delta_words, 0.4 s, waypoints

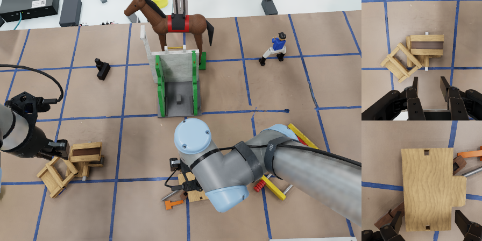R 6 757 169, 2 100 1, -99 2 -15, 87. L -367 597 167, 0 100 0, 100 0 3, 39. Camera 791, -5 91 40, 100 5 0

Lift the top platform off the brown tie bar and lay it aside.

R down 1 close 39 L right 0 open 1
